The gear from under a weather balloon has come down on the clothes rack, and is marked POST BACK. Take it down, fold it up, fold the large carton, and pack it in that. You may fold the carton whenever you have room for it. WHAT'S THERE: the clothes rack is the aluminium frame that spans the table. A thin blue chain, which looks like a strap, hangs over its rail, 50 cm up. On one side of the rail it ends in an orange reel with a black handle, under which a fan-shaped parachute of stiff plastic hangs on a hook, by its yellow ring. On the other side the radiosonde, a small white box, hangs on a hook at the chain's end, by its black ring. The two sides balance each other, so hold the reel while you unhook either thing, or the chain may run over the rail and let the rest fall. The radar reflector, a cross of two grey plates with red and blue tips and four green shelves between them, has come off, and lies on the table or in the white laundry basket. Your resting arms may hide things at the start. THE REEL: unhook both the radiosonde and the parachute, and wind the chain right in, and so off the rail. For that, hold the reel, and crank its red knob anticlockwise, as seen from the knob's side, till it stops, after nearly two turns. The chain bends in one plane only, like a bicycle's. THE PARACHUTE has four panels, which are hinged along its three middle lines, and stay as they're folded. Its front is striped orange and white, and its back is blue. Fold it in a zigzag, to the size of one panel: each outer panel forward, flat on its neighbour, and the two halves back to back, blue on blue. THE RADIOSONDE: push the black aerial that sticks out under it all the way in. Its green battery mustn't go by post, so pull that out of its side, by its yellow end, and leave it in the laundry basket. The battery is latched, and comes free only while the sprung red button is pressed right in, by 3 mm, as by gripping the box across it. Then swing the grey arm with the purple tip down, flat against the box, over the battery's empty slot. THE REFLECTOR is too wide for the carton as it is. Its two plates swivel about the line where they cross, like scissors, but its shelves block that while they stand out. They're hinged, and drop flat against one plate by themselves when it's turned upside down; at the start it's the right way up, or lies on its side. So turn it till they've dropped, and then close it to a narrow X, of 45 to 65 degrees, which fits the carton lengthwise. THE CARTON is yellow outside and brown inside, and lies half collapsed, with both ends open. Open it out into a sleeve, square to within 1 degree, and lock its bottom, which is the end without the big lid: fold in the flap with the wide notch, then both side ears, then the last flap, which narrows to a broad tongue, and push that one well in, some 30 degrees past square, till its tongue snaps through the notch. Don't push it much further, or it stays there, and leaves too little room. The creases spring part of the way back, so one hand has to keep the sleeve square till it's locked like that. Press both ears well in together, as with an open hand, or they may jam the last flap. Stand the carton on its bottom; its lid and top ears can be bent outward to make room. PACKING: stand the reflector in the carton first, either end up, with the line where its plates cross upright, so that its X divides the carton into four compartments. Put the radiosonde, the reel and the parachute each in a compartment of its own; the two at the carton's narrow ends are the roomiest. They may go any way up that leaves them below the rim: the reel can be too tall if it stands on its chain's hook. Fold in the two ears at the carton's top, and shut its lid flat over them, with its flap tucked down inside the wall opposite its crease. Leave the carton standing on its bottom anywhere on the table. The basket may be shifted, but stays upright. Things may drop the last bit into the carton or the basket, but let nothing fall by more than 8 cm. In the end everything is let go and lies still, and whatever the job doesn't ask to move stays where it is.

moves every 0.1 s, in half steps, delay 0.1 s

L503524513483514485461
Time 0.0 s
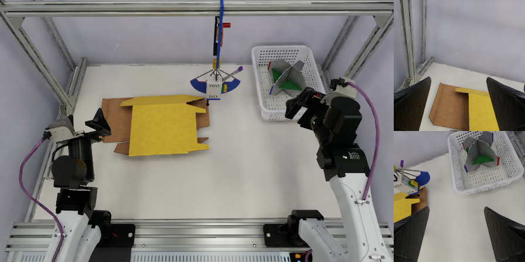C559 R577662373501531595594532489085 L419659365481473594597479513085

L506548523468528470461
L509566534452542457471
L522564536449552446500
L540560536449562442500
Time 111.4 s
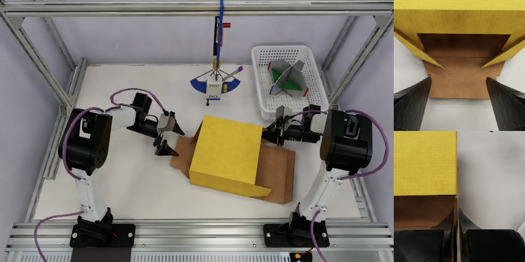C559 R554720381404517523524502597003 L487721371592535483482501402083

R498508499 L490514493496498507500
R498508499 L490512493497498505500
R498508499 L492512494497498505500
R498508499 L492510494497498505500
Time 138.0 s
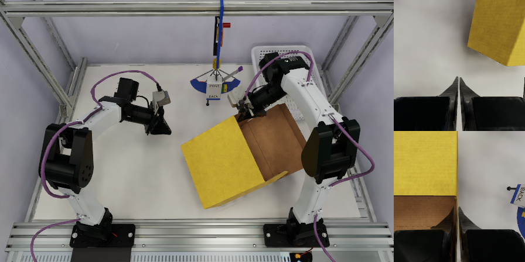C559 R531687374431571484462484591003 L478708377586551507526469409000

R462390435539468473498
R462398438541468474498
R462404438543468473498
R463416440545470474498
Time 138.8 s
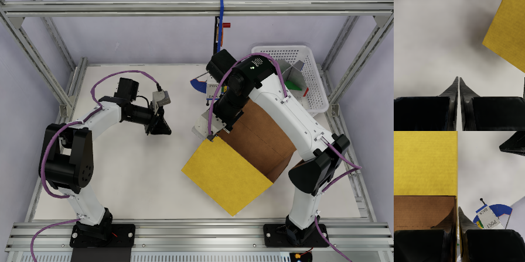C559 R515672360467594495422476558003 L478708377586551507526469409000

R457460466551474479498
R451472472550472481498
R444486478549470480498
R433504481540466480498
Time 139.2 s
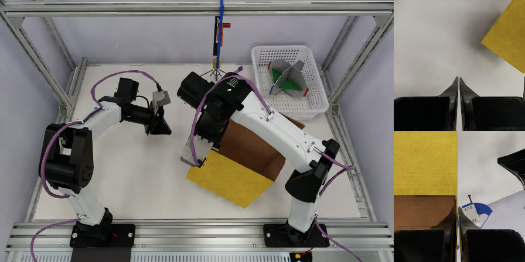C559 R507671353483598510409480537003 L478708377586551507526469409000

R426520482531462475498
R417544482518456473498
R411556481508452475498
R426550482502458483498
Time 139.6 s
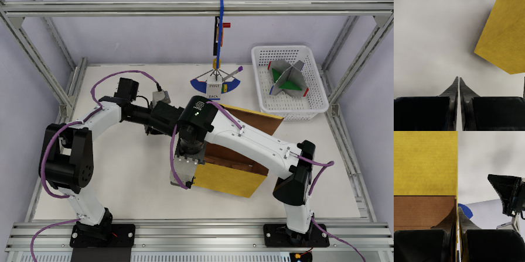C559 R496679348497598519402494516003 L478708377586551507526469409000

R439540482498464490498
R463524488498476499498
R477512493500486504498
R482506495501492507498
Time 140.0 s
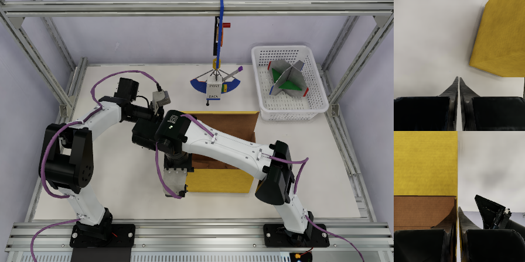C559 R489688346504598518400503501002 L478708377586551507526469409000

R487506495499494506498
R487506495499494506498
R487506495499496506498
R487506495499496506498
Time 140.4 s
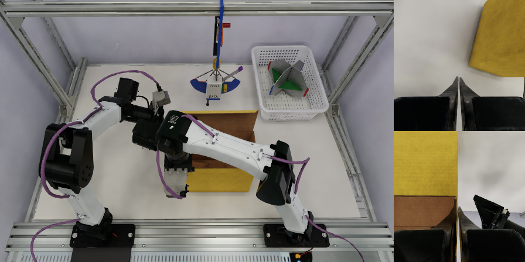C559 R489688346503598518400503500002 L478708377586551507526469409000

R487506495499498506498
R487506495499498506498
R487506495499498506498
R487506495499498506498 L503458495507506495536
R487506495499498506498 L505418487517512489536
R487506495499498506498 L507380479525516482530
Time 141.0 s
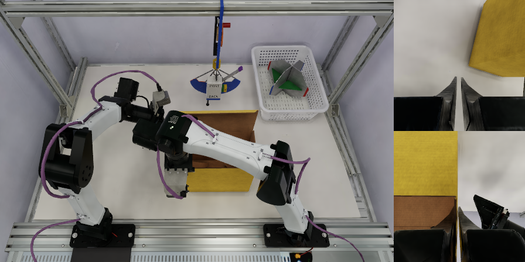C559 R489688346503598518400503499002 L478707377586551507525470408019

R487506495499498506498 L510354467533520476500
R487506495499498506498 L510346455533522472500
R487506495499498506498 L506354449530522473500
R487506495499498506498 L504364441527522474500
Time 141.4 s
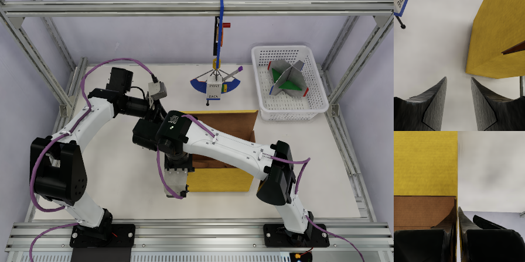C559 R489688346503598518400503499002 L480688374590543508516484403035

R487506495499498506498 L500370435525522474500
R487506495499498506498 L499372428525522473500
R487506495499498506498 L498372425525522473500
R487506495499498506498 L499410441517518480500
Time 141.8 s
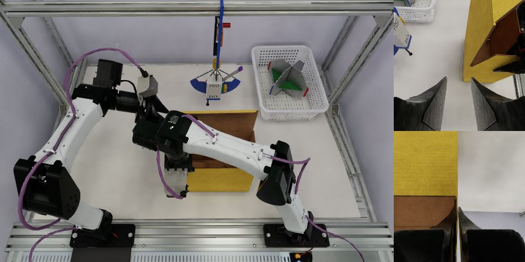C559 R489688346503598518400503499002 L480669367594533505506498400035

R487506495499498506498 L500446462508512484500
R487506495499498506498 L499480479498508490500
R487506495499498506498 L497498487495504493500
R487506495499498506498 L497498492494502495500
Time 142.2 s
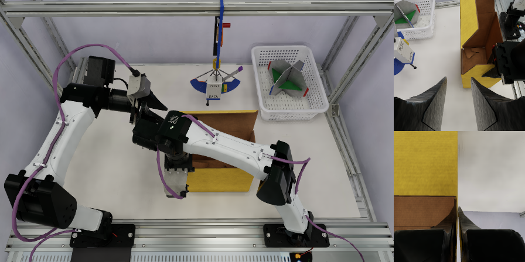C559 R489688346503598518400503499002 L481660362596527502501506400035

R487506495499498506498 L497498494495502493500
R487506495499498506498 L497498494496502495500
R487506495499498506498 L497498494496502495500
R487506495499498506498 L499498493496502495500
R487506495499498506498 L498496495497502494500
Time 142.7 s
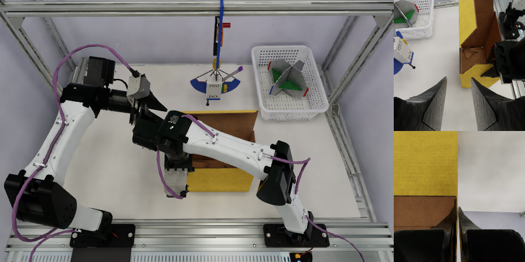C559 R489688346503598518400503499002 L480660362596528502501505400035

R487506495499498506498 L498496495497502494500
R487506495499498506498 L498496495497502494500
R487506495499498506498 L498496495497502494500
R487506495499498506498 L497496496497502494500
R487506495499498506498 L497496496497502494500
R487506495499498506498 L499498497496502495500
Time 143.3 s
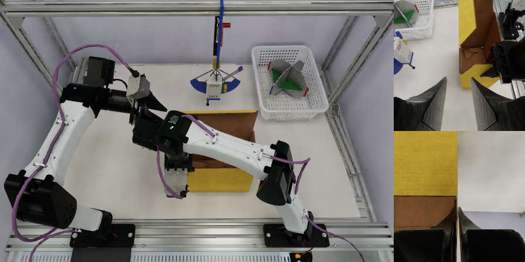C559 R489688346503598518400503499002 L480660362596527502500505400035

R487506495499498506498 L500498496496502495500
R487506495499498506498
R487506495499498506498
R487506495499498506498
R487506495499498506498
R487506495499498506498
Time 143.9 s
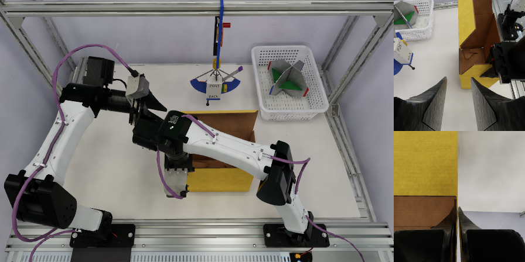C559 R489688346503598518400503499002 L480659361597526501500505400035

R487506495499498506498
R487506495499498506498
R487506495499498506498 L500504500
R487506495499498506498 L500506500
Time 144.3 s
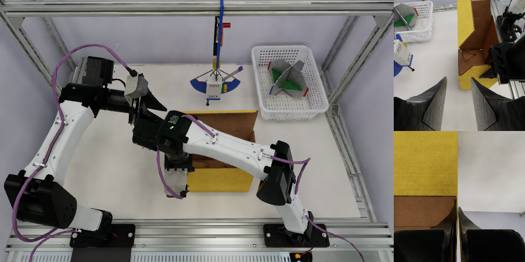C559 R489688346503598518400503499002 L480659361597525501500505400035

R487506495499498506498 L500506500
R487506495499498506498 L513510500499500502486
R487506495499498506498 L530512500502498501486
R487506495499498506498 L543516500502498501490
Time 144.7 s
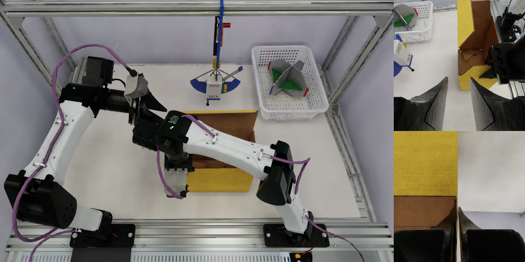C559 R489688346503598518400503499002 L481659361597524501500504400027

R487506495499498506498 L552512500506498501500
R487506495499498506498 L547502509510494503500
R487506495499498506498 L542500515512492504500
R487506495499498506498 L534502517510490503500
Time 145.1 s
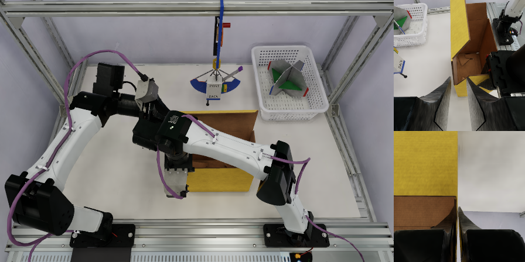C559 R489688346503598518400503499002 L487662359597523497497503400022

R487506495499498506498 L523502516510490503500
R487506495499498506498 L519502515508490502500
R487506495499498506498 L518500514510490503500
R487506495499498506498 L521500511510492503500
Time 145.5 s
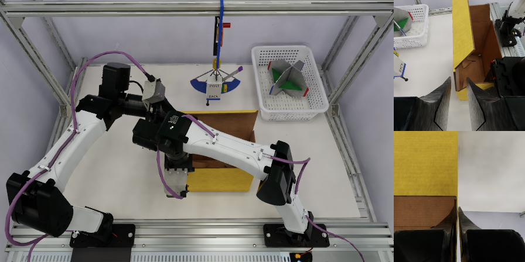C559 R489688346503598518400503499002 L491663360597523498497504400022

R487506495499498506498 L522500509507492504500
R487506495499498506498 L522502509507492504500
R487506495499498506498 L517502511507490504500
R487506495499498506498 L510504512507490504500
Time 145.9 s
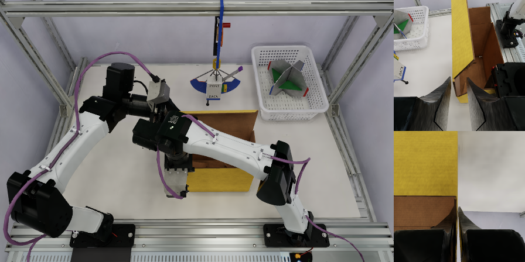C559 R489688346503598518400503499002 L494662360597524498497505400022

R487506495499498506498 L505502512505490503500
R487506495499498506498 L503500511505492503500
R487506495499498506498 L504500509506492501500
R487506495499498506498 L504500509506492501500
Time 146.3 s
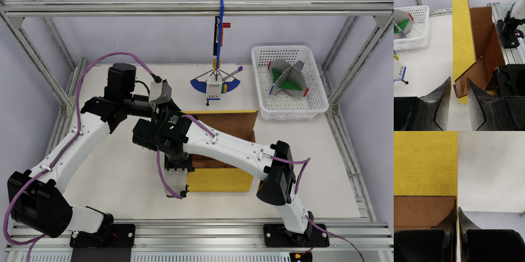C559 R489688346503598518400503499002 L494663360597524499498505400022

R487506495499498506498 L504500509505492503500
R487506495499498506498 L503498508507492504500
R487506495499498506498 L503496508508492502500
R487506495499498506498 L503496508508494502500
R487506495499498506498 L503496508508494502500
R487506495499498506498 L503496506508494502500
R487506495499498506498 L503496506508494502500
R487506495499498506498 L503496506508494502500
R487506495499498506498 L503496508508494502500
R487506495499498506498 L503496506508494502500
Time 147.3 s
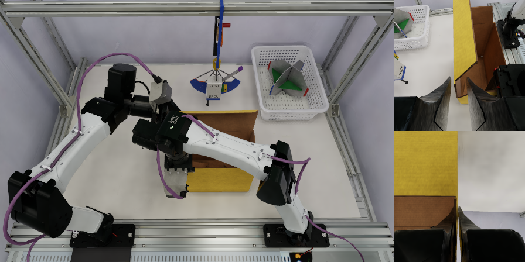C559 R489688346503598518400503499002 L494663360597524500498505400022

R487506495499498506498 L503496506506494501500
R487506495499498506498 L503496506506494501500
R487506495499498506498 L503498506505494503500
R487506495499498506498 L503500504504496502500
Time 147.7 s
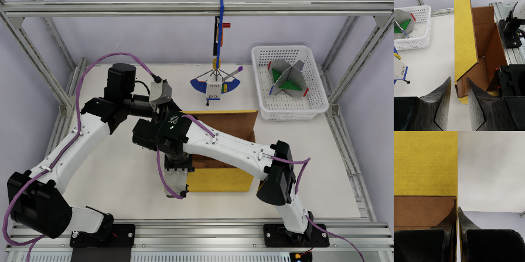C559 R489688346503598518400503499002 L494663360597524501499506400022

R487506495499498506498 L503500504504496502500
R487506495499498506498 L503500504
R487506495499498506498 L503500504
R487506495499498506498 L503500504
R487506495499498506498 L503500504
R487506495499498506498 L503500504
R487506495499498506498 L503500515487496503486
R487506495499498506498 L502500526470496500486
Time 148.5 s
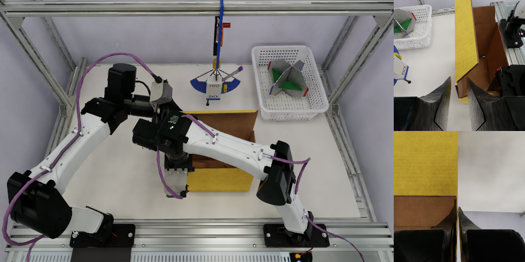C559 R489688346503598518400503499002 L495663361597524501500507400020

R487506495499498506498 L501500537454498501490
R487506495499498506498 L501502541444500500500
R487506495499498506498 L497506541437500499500
R487506495499498506498 L493508535437502499500
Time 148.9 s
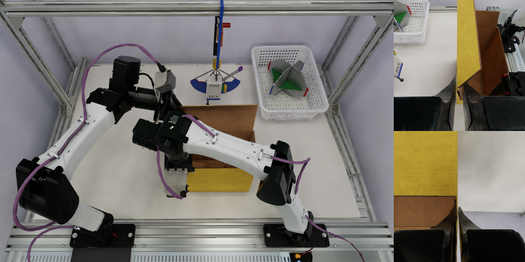C559 R489688346503598518400503499002 L496663365597525498501490401007

R487506495499498506498 L494510533436502498500
R487506495499498506498 L494510533436502498500
R487506495499498506498 L492514532436502498500
R487506495499498506498 L493514530436502498500
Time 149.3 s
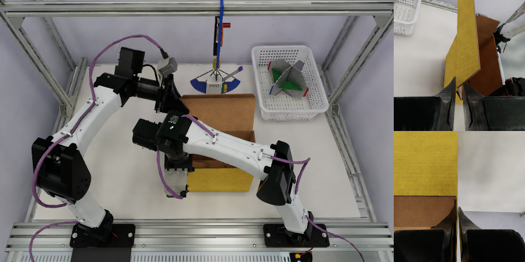C559 R489688346503598518400503499002 L496665371597524491501463407007

R487506495499498506498 L492518528436500498500
R487506495499498506498 L492518528434500497500
R487506495499498506498 L492520525438500497500
R487506495499498506498 L493520523443500497500
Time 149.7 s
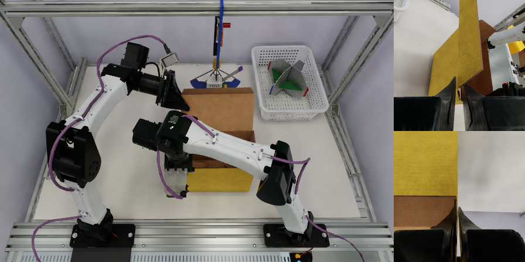C559 R489688346503598518400503499002 L496668375597521485501438421007

R487506495499498506498 L493518519450500497500
R487506495499498506498 L492510512463500497500
R487506495499498506498 L491508513468500497500
R487506495499498506498 L492508516468500497500
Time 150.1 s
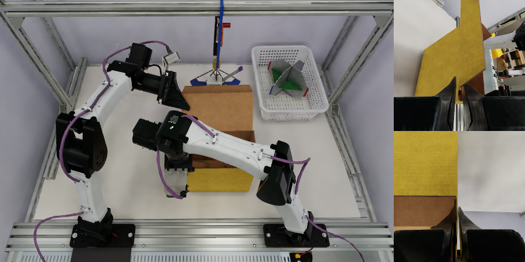C559 R489688346503598518400503499002 L496671377597518482501424435007

R487506495499498506498 L493512519466500496500
R487506495499498506498 L493514519463500497500
R487506495499498506498 L492510516472500497500
R487506495499498506498 L492504512479498496500
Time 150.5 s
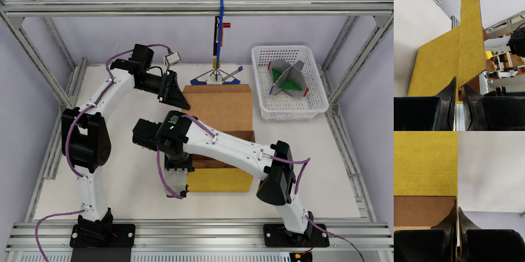C559 R489688346503598518400503499002 L496673378597516479502417445007

R487506495499498506498 L491500509487498495500
R487506495499498506498 L490498506491498495500
R487506495499498506498 L490498506494500495500
R487506495499498506498 L490496506496500495500
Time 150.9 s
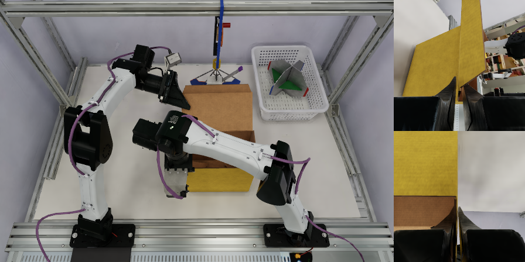C559 R489688346503598518400503499002 L496673379597515479502414449007

R487506495499498506498 L490496506496500495500
R487506495499498506498 L492496507497500494500
R487506495499498506498 L491498509497500494500
R487506495499498506498 L491498509497500494500
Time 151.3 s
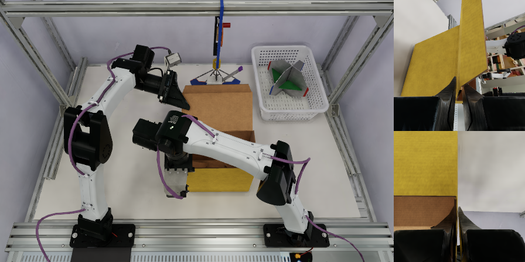C559 R489688346503598518400503499002 L496673378597515479502413450007

R487506495499498506498 L493500510497500494500
R487506495499498506498 L493498510497500494500
R487506495499498506498 L493498510498500495500
R487506495499498506498 L493498510497500494500
R487506495499498506498 L493498510497500494500
R487506495499498506498 L493498510498500495500
R487506495499498506498 L493498510498500495500
R487506495499498506498 L493498510497500494500
R487506495499498506498 L493498510497500494500
R487506495499498506498 L493498510498500495500
R487506495499498506498 L493498510498500495500
R487506495499498506498 L493498510498500495500
R487506495499498506498 L493498510497500494500
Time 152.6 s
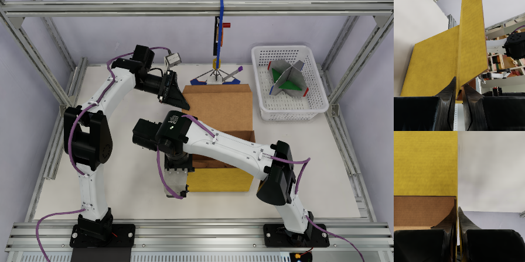C559 R489688346503598518400503499002 L496673378597515479502413450007

R487506495499498506498 L493498510498500495500
R487506495499498506498 L493498510498500495500
R487506495499498506528 L493498510498498495529
R487506495499498506528 L492498512498498495529
R488500494499498506525 L477494510503486495522
